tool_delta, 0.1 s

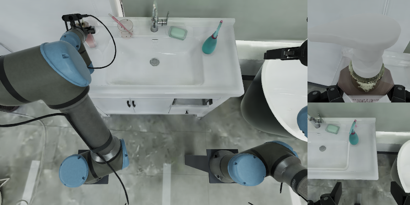R 420 474 309, -1 88 47, 100 -1 3, 88. L -377 766 664, -13 60 78, 99 0 17, 70. Camera 884, 1 96 29, 100 -1 0

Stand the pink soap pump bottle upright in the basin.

L521509478497500502460
